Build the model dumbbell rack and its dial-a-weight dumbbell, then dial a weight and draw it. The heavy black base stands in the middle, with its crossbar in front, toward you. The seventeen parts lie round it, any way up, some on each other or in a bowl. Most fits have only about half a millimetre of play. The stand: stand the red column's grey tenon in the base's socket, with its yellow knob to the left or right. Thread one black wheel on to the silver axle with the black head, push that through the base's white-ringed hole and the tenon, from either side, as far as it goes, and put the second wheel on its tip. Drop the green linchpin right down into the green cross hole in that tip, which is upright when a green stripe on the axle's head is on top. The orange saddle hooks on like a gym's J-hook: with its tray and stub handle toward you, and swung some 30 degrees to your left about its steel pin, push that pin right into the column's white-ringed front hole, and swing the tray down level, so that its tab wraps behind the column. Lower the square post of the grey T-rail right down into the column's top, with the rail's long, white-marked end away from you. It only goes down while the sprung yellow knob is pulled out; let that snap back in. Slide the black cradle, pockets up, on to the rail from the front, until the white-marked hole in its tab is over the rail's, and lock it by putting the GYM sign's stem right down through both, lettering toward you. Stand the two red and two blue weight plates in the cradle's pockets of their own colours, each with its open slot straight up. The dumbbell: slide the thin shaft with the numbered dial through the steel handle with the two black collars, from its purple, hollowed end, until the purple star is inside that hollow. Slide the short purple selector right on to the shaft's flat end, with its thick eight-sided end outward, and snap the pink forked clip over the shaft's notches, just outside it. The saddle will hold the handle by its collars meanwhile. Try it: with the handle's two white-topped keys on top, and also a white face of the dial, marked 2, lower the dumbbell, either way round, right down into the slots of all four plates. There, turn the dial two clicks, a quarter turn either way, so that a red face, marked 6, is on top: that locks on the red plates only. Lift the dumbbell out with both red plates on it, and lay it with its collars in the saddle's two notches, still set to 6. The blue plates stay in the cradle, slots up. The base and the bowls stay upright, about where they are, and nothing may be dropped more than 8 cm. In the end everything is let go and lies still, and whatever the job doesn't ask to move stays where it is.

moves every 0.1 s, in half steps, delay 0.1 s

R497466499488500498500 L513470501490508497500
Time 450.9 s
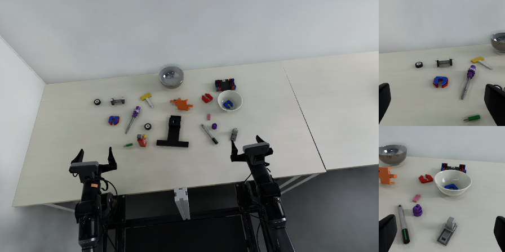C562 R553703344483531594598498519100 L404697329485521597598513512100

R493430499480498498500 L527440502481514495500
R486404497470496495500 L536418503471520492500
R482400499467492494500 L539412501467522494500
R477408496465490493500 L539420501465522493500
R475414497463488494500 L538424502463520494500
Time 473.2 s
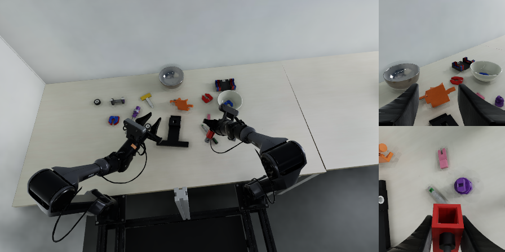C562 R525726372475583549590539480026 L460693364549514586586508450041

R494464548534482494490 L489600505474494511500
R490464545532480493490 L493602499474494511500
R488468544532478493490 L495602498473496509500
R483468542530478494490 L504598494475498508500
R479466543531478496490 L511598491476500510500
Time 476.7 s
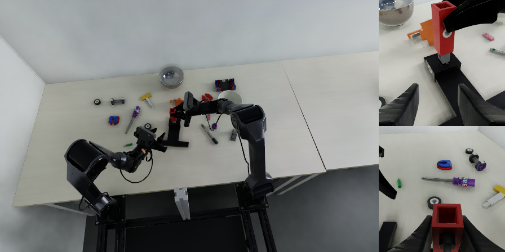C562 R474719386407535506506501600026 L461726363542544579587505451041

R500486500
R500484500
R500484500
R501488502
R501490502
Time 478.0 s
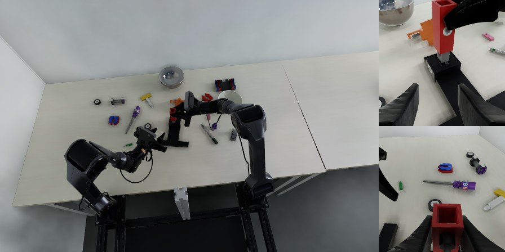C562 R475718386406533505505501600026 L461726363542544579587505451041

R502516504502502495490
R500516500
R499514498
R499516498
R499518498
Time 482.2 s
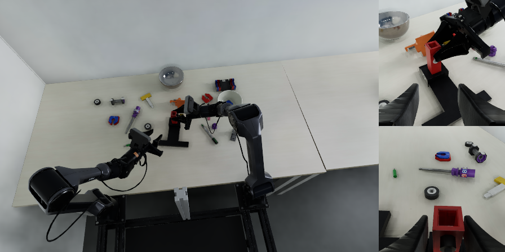C562 R475726386407536507507499600035 L460710353547541578584505447041

R534464499 L491500467493504505500
R537458496500500500500 L493510483495502504500
R518438501507500501500 L494510490
R495422509515500500500 L496508491
R476414514522500500500 L495508493
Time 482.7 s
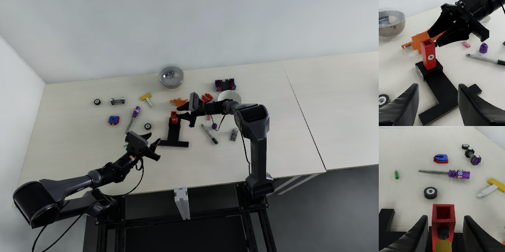C562 R481719387407536508508498600035 L459708348548543576583505445041

R478436515517500499500 L497506493
R459450515513502495518 L498504496
R441462514510506492518
R424460516510508487510
R444468512510506492500
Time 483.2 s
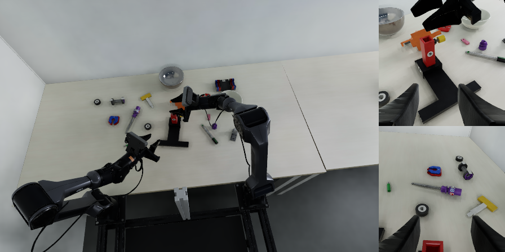C562 R472709389408537512509489599052 L458709347548544576583505444041

R443482508505510491500
R438496506500512489500
R423502508497516488500
R441500505497512493500
R448522500495514489500
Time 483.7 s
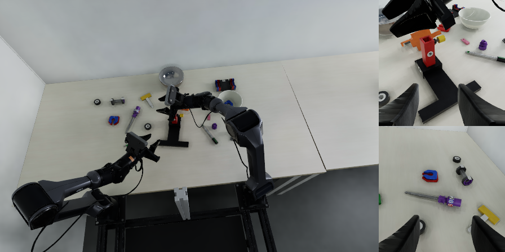C562 R458708389412543517513488598052 L458709347548544576583505444041

R449538497493514488500
R441548498490518487500
R455532497494512490500
R467540494494512490500
R475552491493512488500
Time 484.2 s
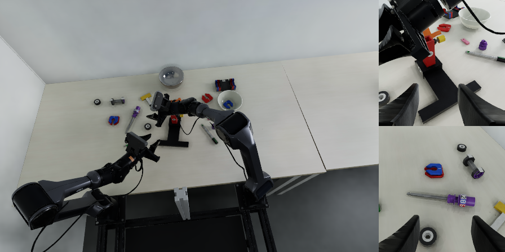C562 R447717385417552520519493598052 L458709347548544576583505444041

R475564493492512486500
R481550495494510490500
R490540496494508492500
R497532499495506493500
R502530504496506495500
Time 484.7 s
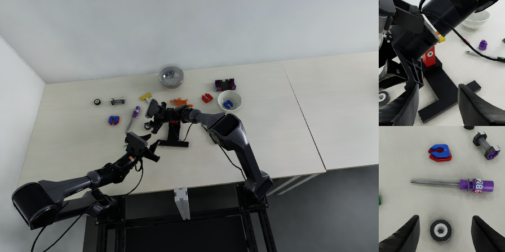C562 R444729382423560521523497597052 L458709347548544576583505444041

R503528503496504495500
R503524501498504494500
R503520501498504494500
R503518501
R503518501
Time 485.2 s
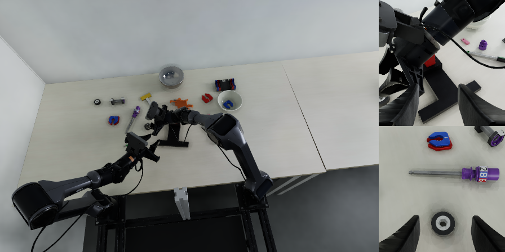C562 R444733381424562520525499597052 L458709347548544576583505444041

R504518500500502496500
R504520500498502494500
R504516500
R503510501
R502504504
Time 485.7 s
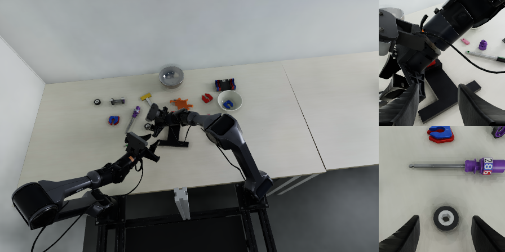C562 R445736381426564519526501597052 L458709347548544576583505444041

R502500504
R502500506
R502500506
R502500504
hold
hold
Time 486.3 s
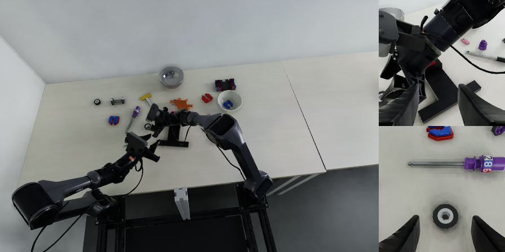C562 R445737381426565520526500596052 L458709347548544576583505444041

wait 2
R494502502503500501500
R493506503503502501500
R491510504503504501500
R489512505503506501500
R489510505501508502500
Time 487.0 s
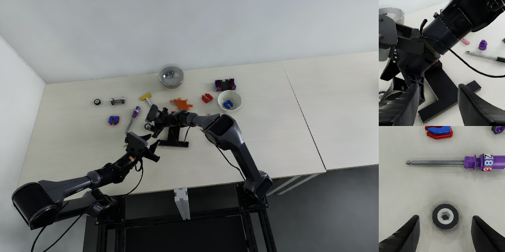C562 R444739381427565522528499596052 L458709347548544576583505444041

R489510505501508502500
R489510505501506502500
R489510505501506502500
R488512507
R488514507
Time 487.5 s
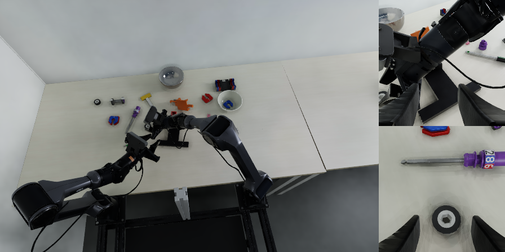C562 R443741381428565525532499595052 L458709347548544576583505444041

R488514507
R491508504
R489508505
R489508505
R487510505
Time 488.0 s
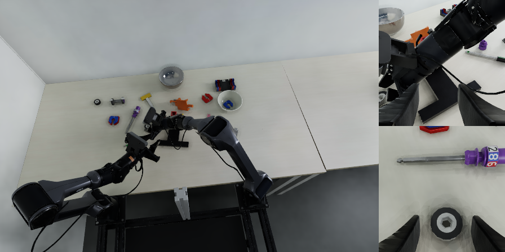C562 R441744382428565525532499595052 L458709347548544576583505444041

R490510506
R493504503
R495500504
R497498503
R496496502
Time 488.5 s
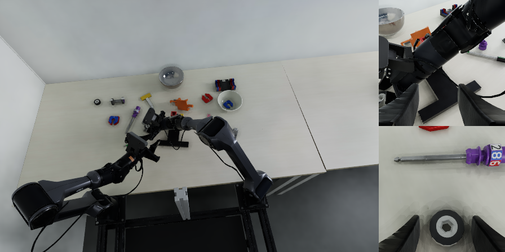C562 R440746382428565525532499595052 L458709347548544576583505444041

R496498502
R497498503
hold
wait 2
R500500500500500500460
R499500498500500500460
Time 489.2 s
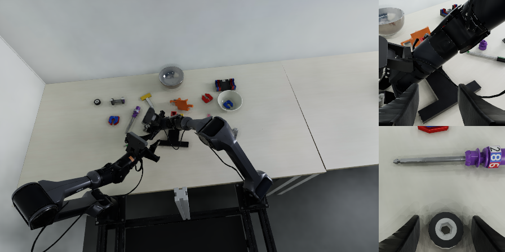C562 R439746383428564526533499595045 L458709347548544576583505444041

R500500500500500500461
R500500500500500500467
R500500500500500500467
R500500500500500500467
R500500500
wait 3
R503484501
R504468500498502501490
R503454501
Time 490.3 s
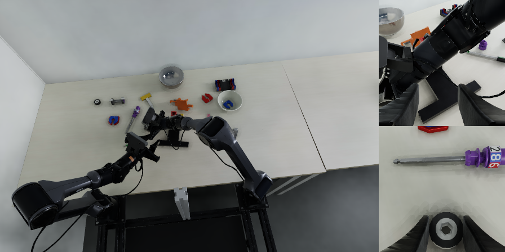C562 R439746382428565525533499595033 L458709347548544576583505444041

R503444503
R504422505495512509490
R507404508492526516490
R515394511488536522490
R524396512484540524490
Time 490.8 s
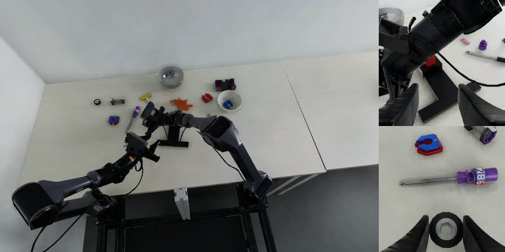C562 R440733384427561529540504592033 L458709347548544576583505444041

R532402509482540525490
R538406508481540523490
R548412506479542524490
R556416505479542522490
R564424502477542522490
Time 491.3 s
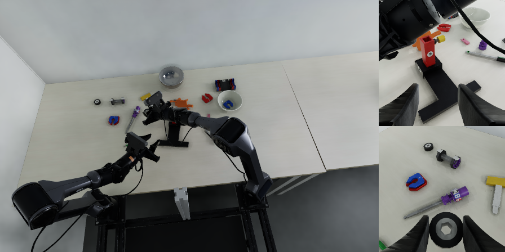C562 R446713386428554544562522575033 L458709347548544576583505444041

R569428500476542521490
R578438494475540519490
R583444492475540519490
R589456490475540517490
R593466490474540515490
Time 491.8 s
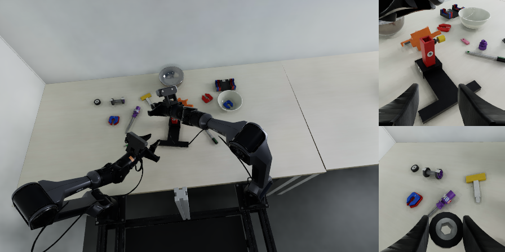C562 R461699384435552555576543549033 L458709347548544576583505444041

R575478493480530510490
R576486490480528508490
R583490487479528507490
R579494487481526506490
R583500487479526502490
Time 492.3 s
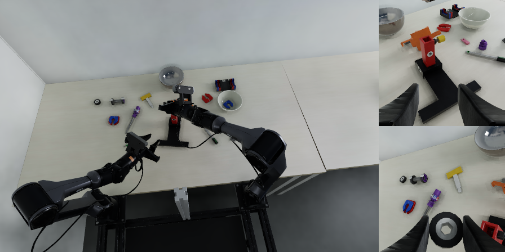C562 R474695382443556560581553527033 L458709347548544576583505444041

R587506486480526499490
R588510483480526499490
R590516482480526498490
R592522482479526496490
R592526482479526496490
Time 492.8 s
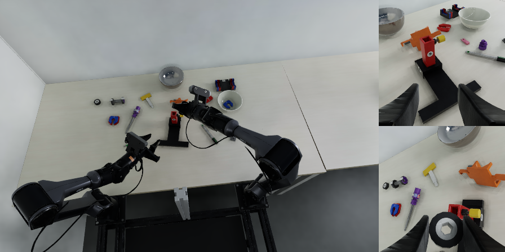C562 R490696379454565561583555505033 L458709347548544576583505444041

R593532484480526493490
R591536484479526491490
R586536484479526491490
R585540485477526490490
R585544485475528491490
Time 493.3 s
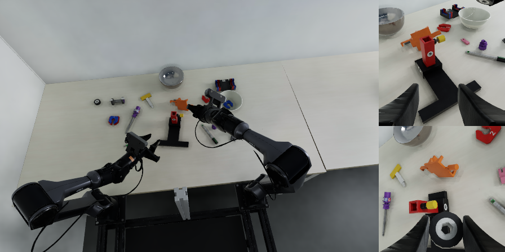C562 R507702376468575557585550482033 L458709347548544576583505444041

R572540486477524492490
R569546485474526494490
R567550485469530493490
R561558486464532497490
R550566486461534499490
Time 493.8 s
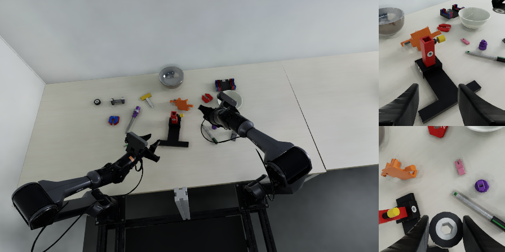C562 R521710373481586547581541459033 L458709347548544576583505444041

R531560492461532505490
R515554494463532511490
R498550496465532514490
R487548499466532518490
R477544501465532521490
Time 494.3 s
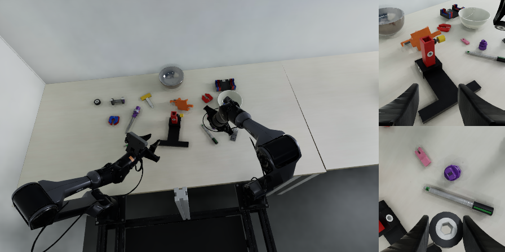C562 R524722371484595527568530433033 L458709347548544576583505444041

R469540504467532524490
R461536505468532526490
R456532507470532527490
R450528510470532527490
R447526513471532529490
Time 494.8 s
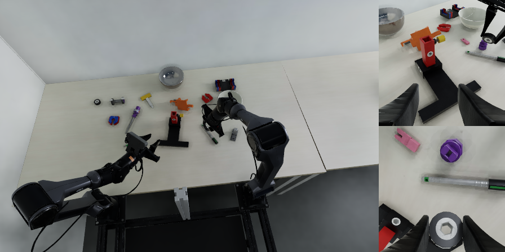C562 R516729373471595511546524415033 L458709347548544576583505444041

R444524516472532531490
R442522517472532531490
R442518522474532530490
R442514526476532531490
R441510531476534531490
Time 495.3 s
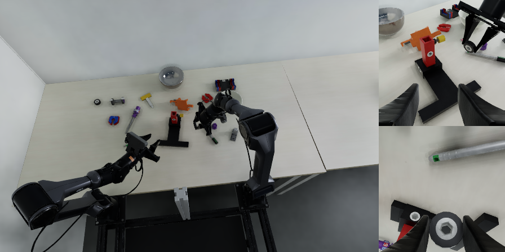C562 R503734377453588503523515404033 L458709347548544576583505444041

R440508533477534533490
R445506534478532531490
R452504531479528528490
R461504527483524522490
R478502515489516515490
